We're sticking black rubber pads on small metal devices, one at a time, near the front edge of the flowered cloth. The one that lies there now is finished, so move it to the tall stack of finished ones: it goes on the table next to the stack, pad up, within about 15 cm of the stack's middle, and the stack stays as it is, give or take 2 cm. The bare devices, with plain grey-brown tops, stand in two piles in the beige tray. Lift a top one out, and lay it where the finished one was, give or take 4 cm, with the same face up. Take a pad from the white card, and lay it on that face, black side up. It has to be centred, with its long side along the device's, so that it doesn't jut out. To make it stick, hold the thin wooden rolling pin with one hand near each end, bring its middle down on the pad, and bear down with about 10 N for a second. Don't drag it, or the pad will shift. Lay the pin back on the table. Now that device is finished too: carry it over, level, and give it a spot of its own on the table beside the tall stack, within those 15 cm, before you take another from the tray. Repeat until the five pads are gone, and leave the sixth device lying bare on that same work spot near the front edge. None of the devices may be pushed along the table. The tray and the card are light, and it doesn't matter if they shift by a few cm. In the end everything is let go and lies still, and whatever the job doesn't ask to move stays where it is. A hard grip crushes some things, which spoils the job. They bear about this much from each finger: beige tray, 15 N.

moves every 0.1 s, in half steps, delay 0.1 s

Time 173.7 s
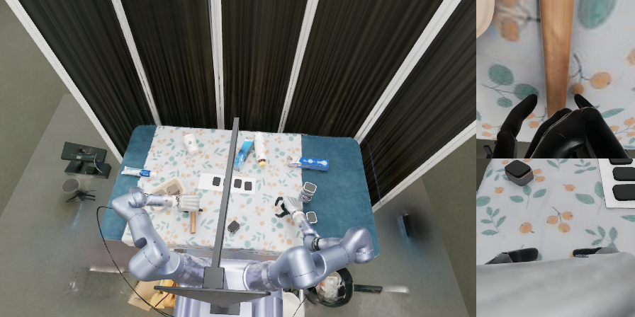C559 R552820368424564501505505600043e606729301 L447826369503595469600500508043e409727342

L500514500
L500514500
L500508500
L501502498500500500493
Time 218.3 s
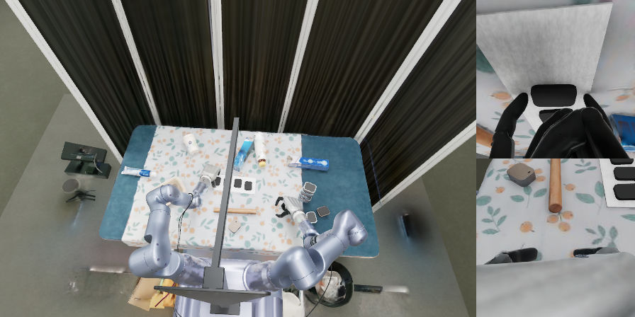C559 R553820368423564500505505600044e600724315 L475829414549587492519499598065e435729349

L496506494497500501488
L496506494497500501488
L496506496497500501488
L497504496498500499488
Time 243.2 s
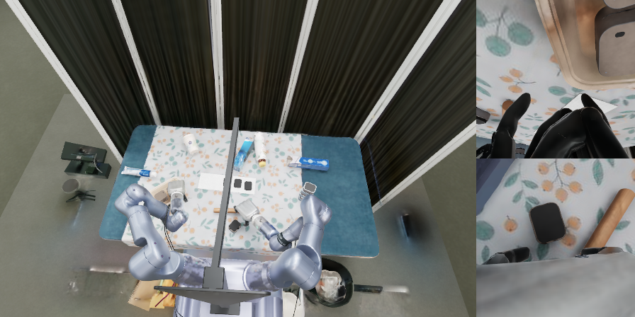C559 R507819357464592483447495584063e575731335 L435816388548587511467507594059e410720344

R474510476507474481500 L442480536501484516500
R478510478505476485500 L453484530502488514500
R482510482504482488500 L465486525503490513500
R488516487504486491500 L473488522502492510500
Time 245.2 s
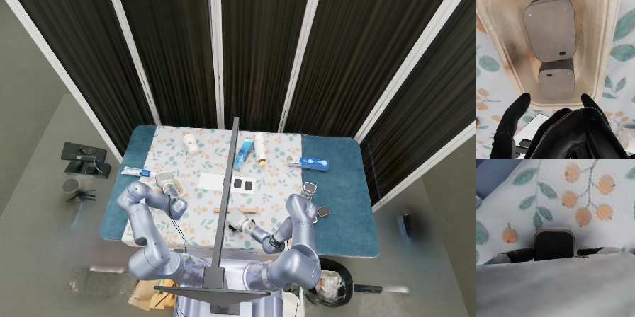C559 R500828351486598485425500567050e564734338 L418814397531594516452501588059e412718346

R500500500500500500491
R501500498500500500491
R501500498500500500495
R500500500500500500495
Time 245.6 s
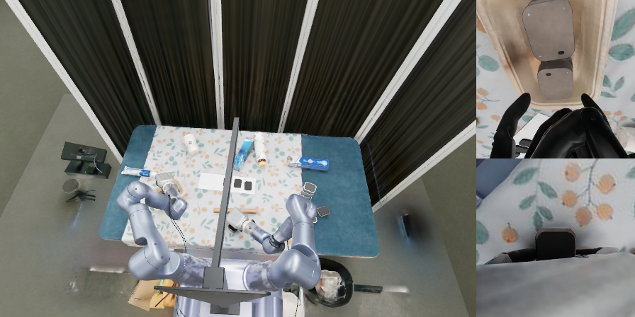C559 R500828351486598485425500567046e564734338 L418814397531594516452501588059e412718346

R500500500500500500495
R500500500500500500505
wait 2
R500488500500500500490
R500478500
R503462508500502500490
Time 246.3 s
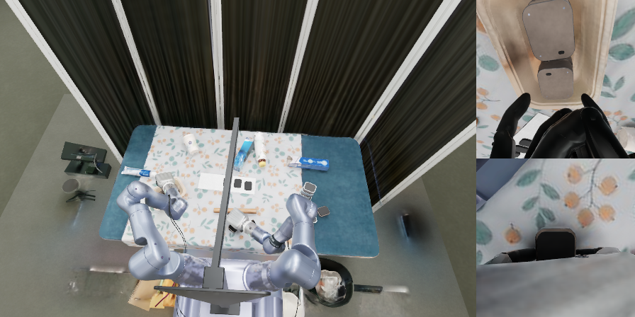C559 R501827350486598484425500566046e564732338 L418814397531594516452501588059e412718346

R505452512500506500490
R519452530502514501490
R531460540502520501490
R544476551502526501490
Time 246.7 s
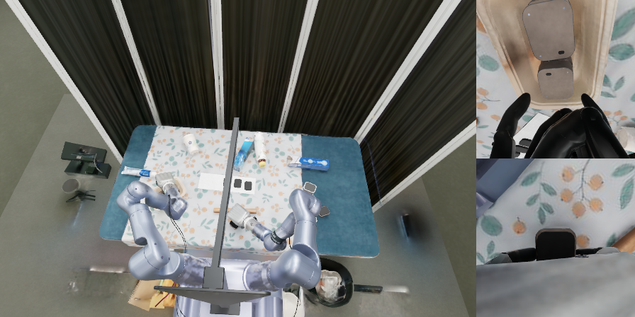C559 R503818353485598485430501571046e566726340 L418814397531594516452501588059e412718346

R546488552500530500490
R549498554500530500490
R546500555502530501490
R549504554503530499490
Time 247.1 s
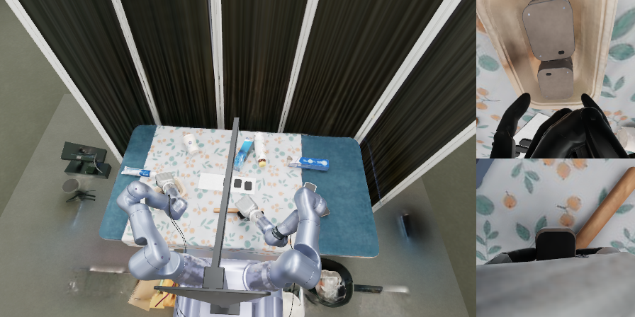C559 R513817363483598488445501584046e570724340 L418814397531594516452501588059e412718346

R547502553502530501490
R549502554500530500490
R548502556500528500490
R547504553502528501490
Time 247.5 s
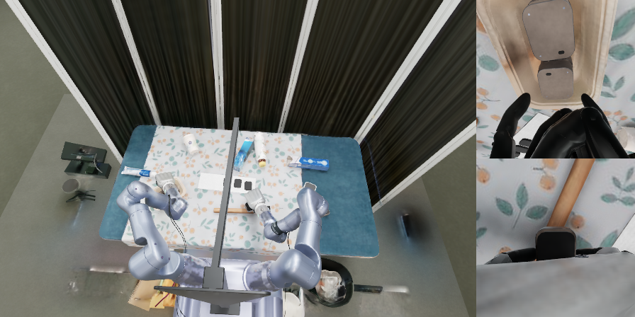C559 R523818374481598492464501593046e572724339 L418814397531594516452501588059e412718346

R548504551502530501490
R549504549500530500490
R548504547499530502490
R551504546499528502490
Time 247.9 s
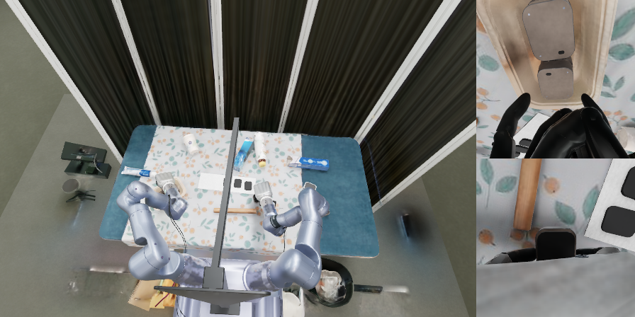C559 R533819384480598496484500599046e572724338 L418814397531594516452501588059e412718346

R553504547502528501490
R555502546502530501490
R553504542500530500490
R553504542500530500490
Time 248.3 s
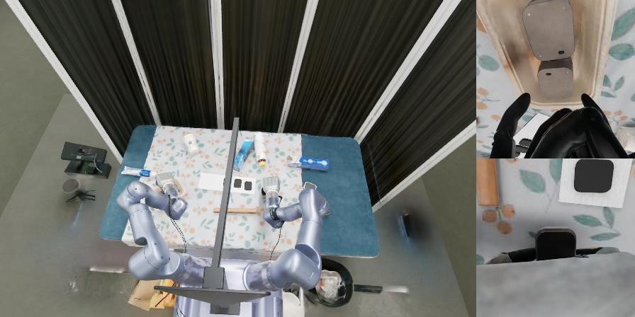C559 R544820393479598501505500600046e572724338 L418814397531594516452500588059e412718346

R551504541500528500490
R551504541502528501490
R551504541501528503490
R551506541499528502490
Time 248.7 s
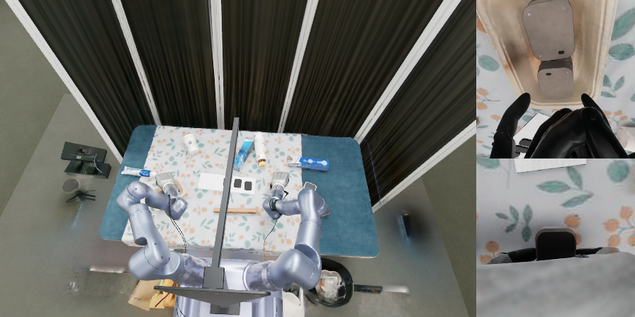C559 R556821401480598505526500597046e571726339 L418814397531594516452500588060e412718346

R552504544500528500490
R546506539502526501490
R539506533502522501490
R529506526499518502490
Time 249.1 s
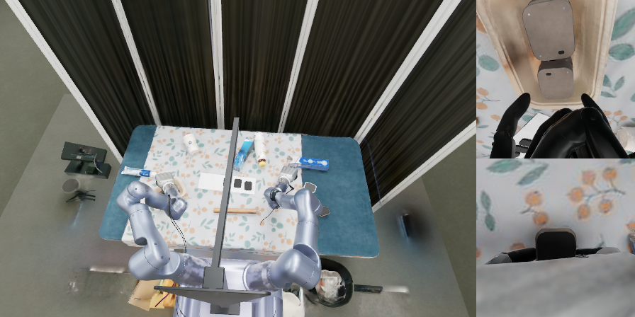C559 R567822409482598509544500590046e568728339 L418814397531594516452501588060e412718346

R521506522501514503490
R516508517502512501490
R513510513500508500490
R508508511499506502490
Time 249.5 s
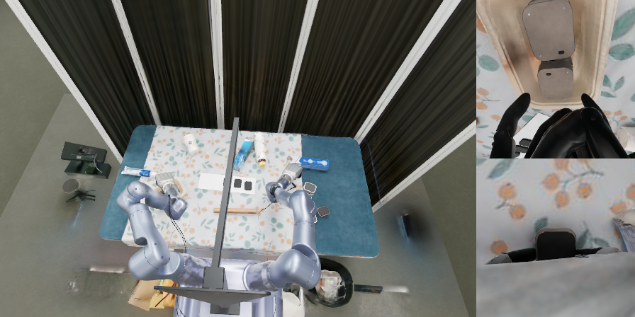C559 R572824413483598511552500585046e564732339 L418814397531594516452500588060e412718346

R505504507
R500506504
R498510504
R497514501
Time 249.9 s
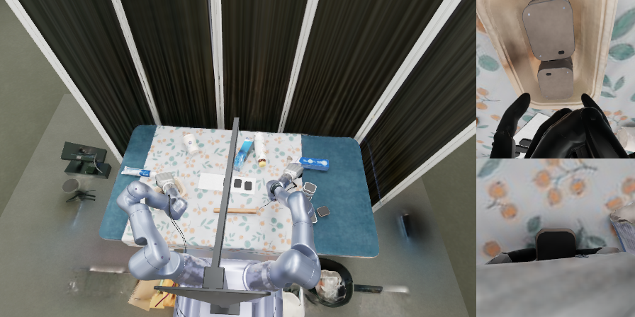C559 R573826414482598511554501584046e562734338 L418814397531594516452500588060e412718346

R499514502
R502508501501502498521
R502502501501502498521
R499498502500500500511
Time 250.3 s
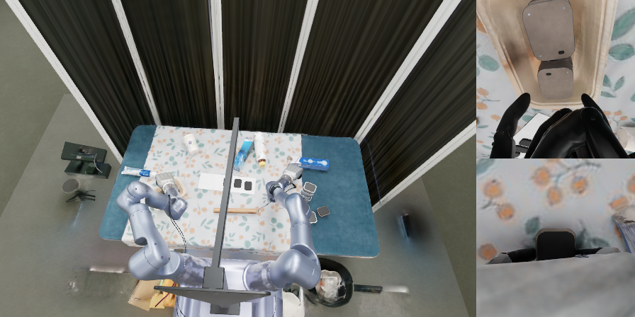C559 R573828414483598511555500584051e560736338 L418814397531594516452500588060e412718346

R499498502500500500505
hold
hold
hold
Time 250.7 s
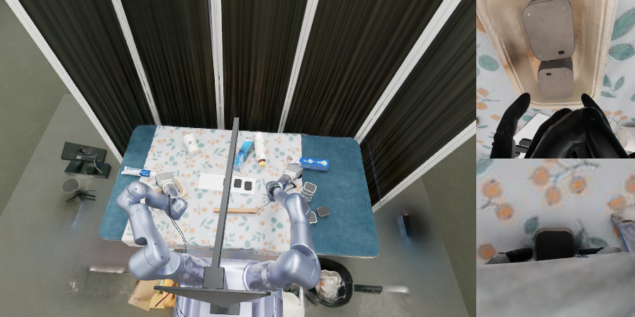C559 R574828415483598511555500584056e560736338 L418814397531594516452500588060e412718346

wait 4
R500492500
R500484500
R502474501 L501510503494494513500
R502472501 L503520504486490524500
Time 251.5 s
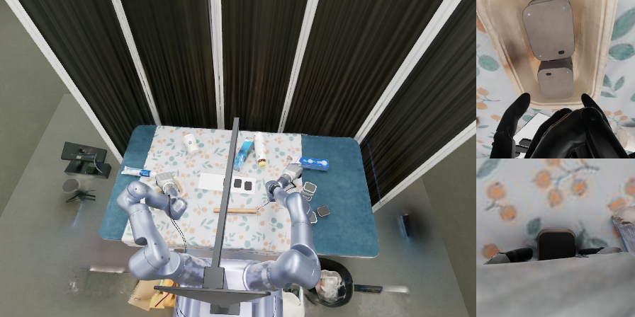C559 R573826414483598511555500584056e561734338 L418814397528595516451500587060e413719346

R501472503 L514526503487490521500
R502476501 L509524500490492515500
R504480502 L505522498492494512500
R502486501 L506512501495496506500
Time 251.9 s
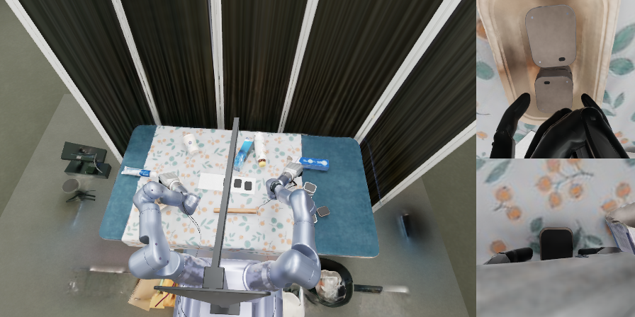C559 R573821414483598511555500584056e564730339 L418818397514599509446500584060e424724349

R502488501 L507510499
R502486501 L504512500
R502484501 L504516497
R501484503 L501514498
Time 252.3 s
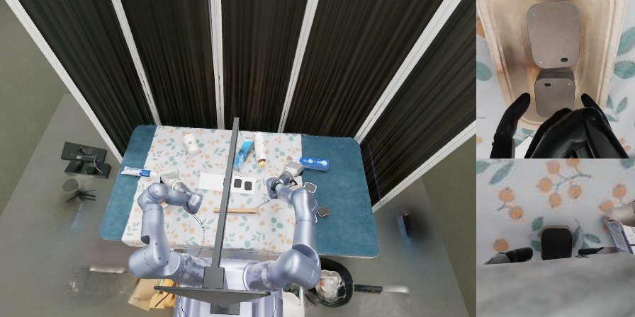C559 R573819414483598511555500584056e565728340 L419821397512599507445500584060e427727349

R502486501 L500512500
R502492501 L500508500500502500494
L501504498500502500494
L499502497500500500488
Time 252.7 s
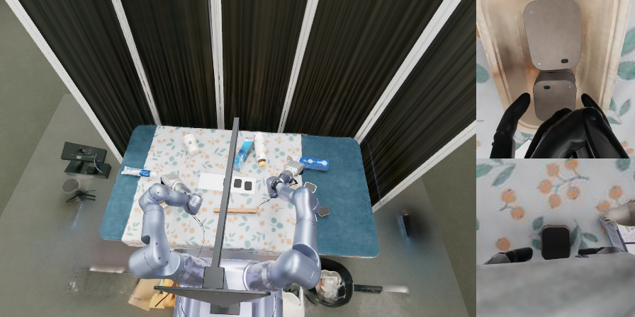C559 R573817414483598511555500584056e566726340 L419822397512599507446500584060e427728348

L498500499500500500488
L498500499500500500488
L500500500500500500488
L500500500500500500488
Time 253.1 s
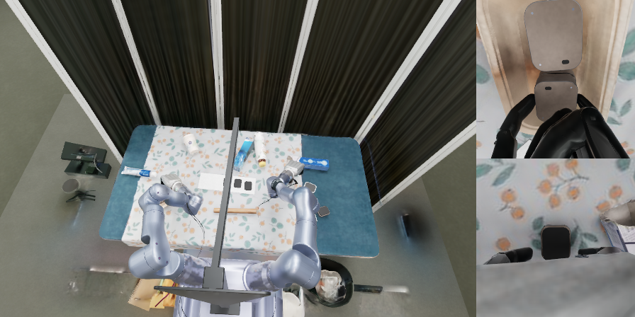C559 R573817414483598511555500584056e566726340 L419822397512599507446500584046e427728348

L500500500500500500494
L500500500500500500494
L500500500500500500494
L500500500500500500504
